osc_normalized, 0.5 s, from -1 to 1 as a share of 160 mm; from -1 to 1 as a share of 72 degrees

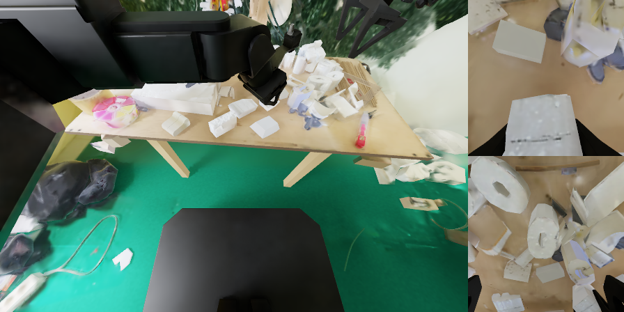R 618 -250 138, 1 11 -99, -99 10 1, 99. L 550 -71 38, 31 -45 -84, -83 -56 0, 45. Base. Camera 220 26 277, 50 0 -87, 0 -100 0

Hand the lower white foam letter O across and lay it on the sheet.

[0.000, 0.000, 0.000, 0.000, 0.000, 0.000, -0.98, -0.012, -0.008, -0.022, -0.004, 0.003, -0.007, -0.49, 0.000, 0.000, 0.000]
